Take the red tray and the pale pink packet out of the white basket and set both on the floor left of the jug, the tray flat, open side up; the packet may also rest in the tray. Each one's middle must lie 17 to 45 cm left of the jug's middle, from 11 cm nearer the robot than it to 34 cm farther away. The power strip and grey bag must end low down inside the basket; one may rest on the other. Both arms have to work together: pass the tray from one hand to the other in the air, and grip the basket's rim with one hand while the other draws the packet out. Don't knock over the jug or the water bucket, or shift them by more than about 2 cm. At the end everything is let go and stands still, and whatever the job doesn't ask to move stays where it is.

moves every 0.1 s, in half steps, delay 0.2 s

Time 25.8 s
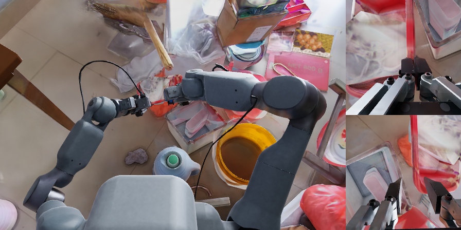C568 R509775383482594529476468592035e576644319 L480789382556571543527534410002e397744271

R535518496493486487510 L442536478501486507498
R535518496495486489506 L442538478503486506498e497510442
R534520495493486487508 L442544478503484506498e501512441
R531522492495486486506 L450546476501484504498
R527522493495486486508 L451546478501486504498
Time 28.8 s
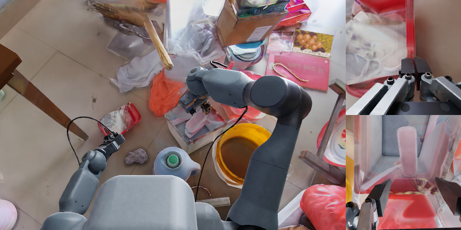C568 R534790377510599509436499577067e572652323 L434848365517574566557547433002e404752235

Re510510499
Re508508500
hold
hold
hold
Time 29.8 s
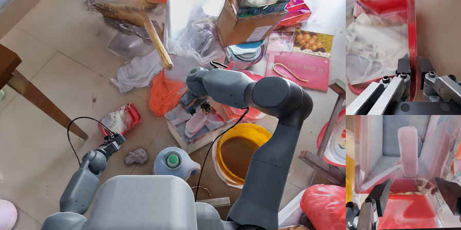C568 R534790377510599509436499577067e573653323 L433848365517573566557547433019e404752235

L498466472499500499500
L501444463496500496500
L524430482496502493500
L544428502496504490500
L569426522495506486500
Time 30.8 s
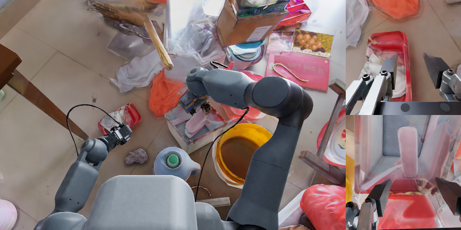C568 R534790377510599509436499577067e573653323 L452822366532575558558533425039e401751238

L586434534490510479500
L583438531488510479500
L586442528486510480495
L590444527488510479495
L586448523488510479494e546504562
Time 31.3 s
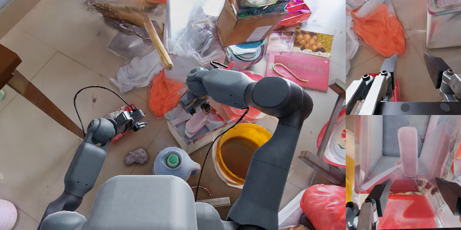C568 R534790377510599509436499577067e573653323 L475806374551572547555516418039e408754253

L579456518486510480500e544502557
L566462517488508481500
L556468515489506483500
L531486506492504491500
L508500500
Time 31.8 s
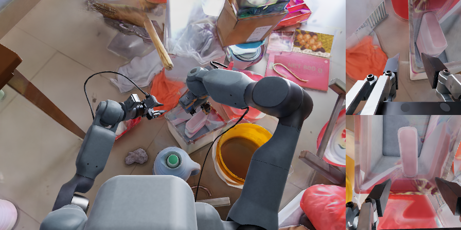C568 R534790377510599509436499577067e573653323 L497792380568564535548497412033e417754268

L496506496
L497508494
L497506494
L499504496
L500504497
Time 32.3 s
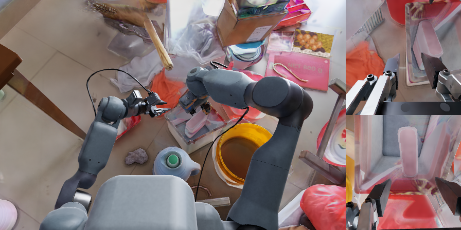C568 R534790377510599509436499577067e573653323 L498791381569564533547496412033e419754271

hold
hold
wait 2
R499526499496498504500 L514524506
R496552496491498508500 L530548510
R497568494491500511500 L539562512
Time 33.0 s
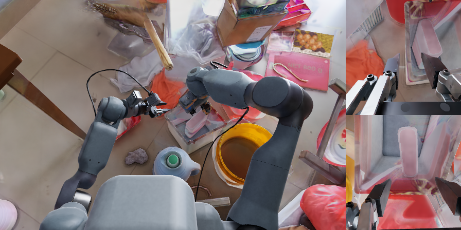C568 R534792377508599508436499577067e573656324 L499793381569564533547495412033e420754271

R497566497493500510500 L537562515
R496564499494500508500 L527554513
R494564500494500508500e500562506 L521546510500498500500e504496513
R494566500497500506500e496562504 L515540510e494494514
R499566501497500503500 L511540509
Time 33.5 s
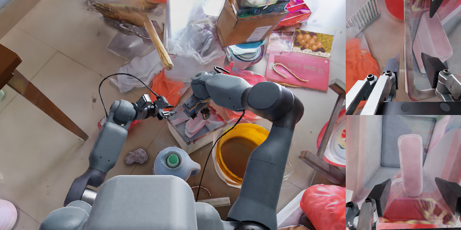C568 R533808376501600501435500576067e573668326 L507807383569564533548494412033e426754273

R499562501 L506522506501500501467
R499558504 L503506503501500501467
R500548503 L503496503503500500479e483494508
R500540500 L503496503e479492510
R501522501500500500460 L503496503
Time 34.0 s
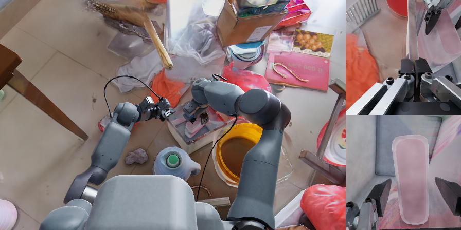C568 R532822376499600500435500576067e570679326 L508813384568565534548494413003e426754275

R500508500500500500460 L503496503
R500500503501500501460 L501496501
R499500501501500501460 L501496501
R499500501500500500463 L501496501
R497500503500498500463 L501496501
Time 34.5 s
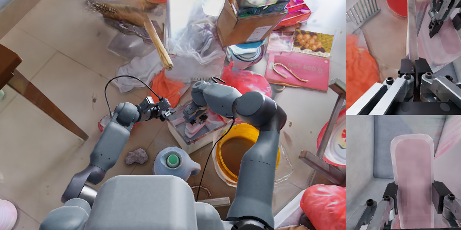C568 R533826375499600500436500577039e569683326 L508813384568565534548495413004e424753276

R499500501500498500463
R500478500
R500458500
R500436503
R499424504
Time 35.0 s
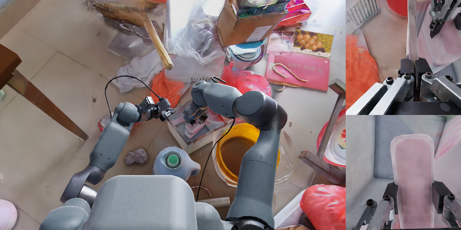C568 R533823375499600499435500576039e570680326 L508813384568565534548495412004e423753276

R494430503 Le484492510
R494430503 Le480490511
R497428500
R499420501
R497420503
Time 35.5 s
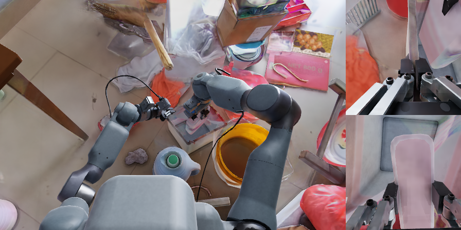C568 R533808375499600499435500576039e574669325 L508812384569564534548495412004e421752277

R496420501
R497422503 Le481492510
R497420503 Le483490511
R497420503
R496420504e522462479
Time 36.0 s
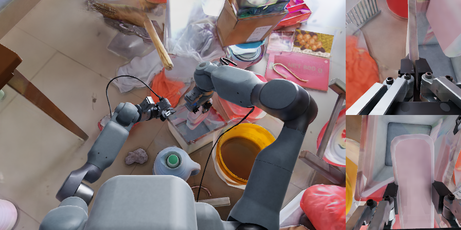C568 R533789375499600499435500576039e579656322 L509812384569564534548495412004e420751277

R494424506503502500490e519466482
R491432508
R490440507
R494452508 Le484490510
R491466514503502500490 Le483490511
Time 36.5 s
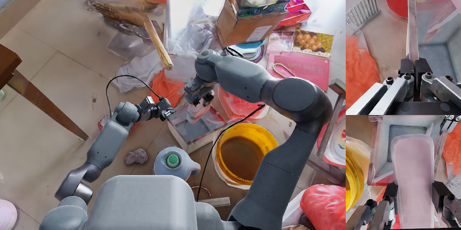C568 R532772376500600500436500577039e582647318 L509812384569564534548495412004e419751278

R487478515503504500490
R486482517
R487484515503502500490
R491486514
R491486511503502500490
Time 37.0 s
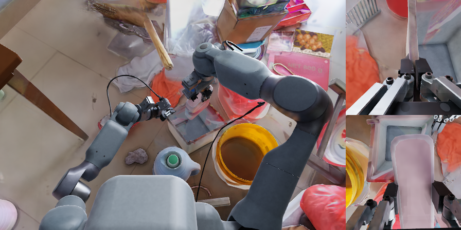C568 R530766379500600502437498578039e581644318 L508812384569565534548495412004e417750279

R491486511
R491486511503502500490 Le489492508
R494488511 Le487492510
R494490508
R496492507
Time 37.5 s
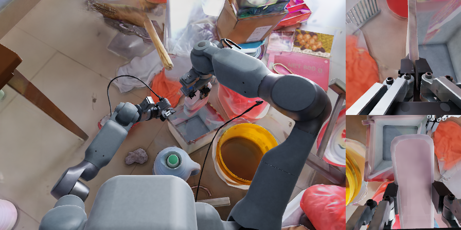C568 R528764381500600503439497579039e580644318 L508812384568565534548495412004e416749280

R497494503
R499494501
R499494501
R499494501
R499496501
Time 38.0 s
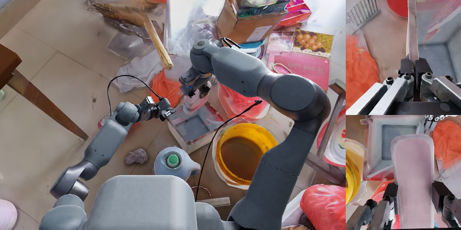C568 R528763381500600504439497579039e579644318 L508812384568565534548495412004e415749280

hold
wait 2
L500500500500500500527
L499498499500500500527
L492494494500500500522
L483490491500500500506
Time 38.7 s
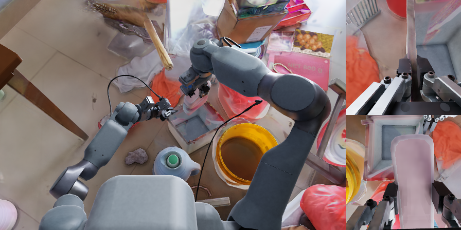C568 R528763382500600504439497579039e579644318 L509812384569564534548495412016e415748280

L473468490
L469446488
L479452493
R487504515503506500490 L482450498504500501510
R474506531506508500490 L477446500506500503510
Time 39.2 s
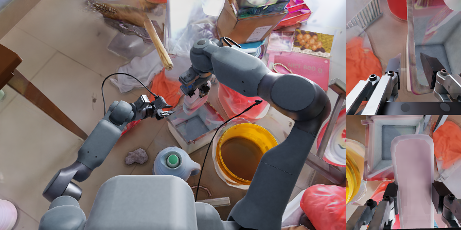C568 R528763382500600504439497579039e578644318 L503802383569564535548496412029e409747278

R475508529506506500490 L479452504506498503507
R478508529507508499490 L481450507507498502515
R475510535507510499490 L480444511510498502514
R477508528506506500490 L480456511508498503510
R481508527506506500490 L484464510508498503515
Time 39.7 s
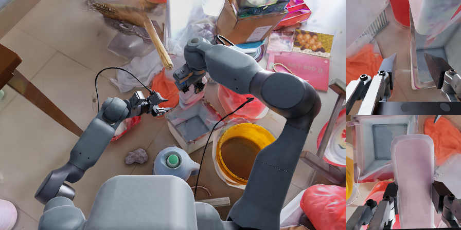C568 R522764389501600509444493583039e573646321 L498789385568562539549502413050e404745277

R484508527504508499490 L486466511508498503513e479486504
R477508525504506499490 L483468511506498503509e479486507
R486506520e494524508 L489478505503500503500
R491506517503504500490e501524507 L493484504503500503511
R488508514504506501490 L490486504503498503510
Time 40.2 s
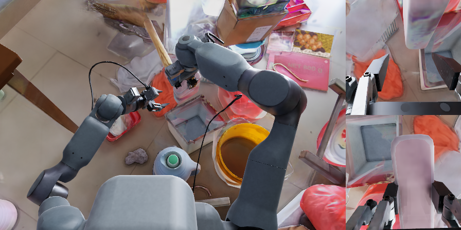C568 R517765394502599512447491584039e568648324 L496781387566560544549509413064e400743277

R491506514 L490486504503498503507
R491504511 L490490504
R494504511501502499490 L490494504501498501500
R493504510 L491492503
R493506507501504499490e501520504 L494494503501498501500
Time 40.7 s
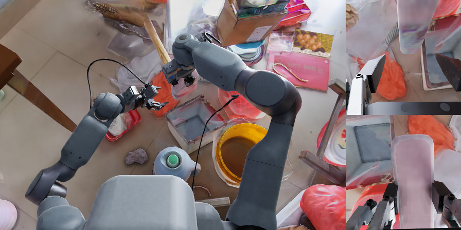C568 R515766398502599515450488586039e567652325 L494777389566560546550512414074e398742278

R494504508e506522503 L491494503e487488504
R494506503 L493498501e484488504
R500504503 L494502500
R501502501 L500504497
L499504499
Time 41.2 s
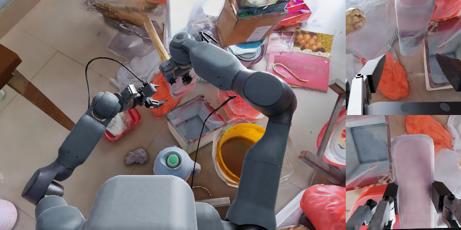C568 R514766399503599515451488586039e566655326 L493775389565559547550513414074e396740278

L499504499
hold
hold
hold
hold
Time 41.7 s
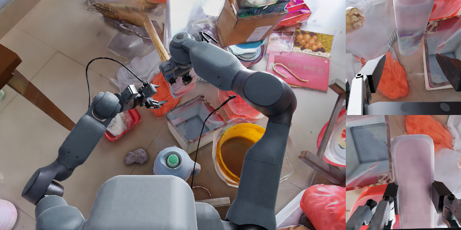C568 R514766400503599515451488586039e566655326 L493775389565560547550512414074e397741279

hold
L515514510
L534530520
L546538525
L542538526
L538536528
Re511512500 L532534527
Re513514499 L526530522
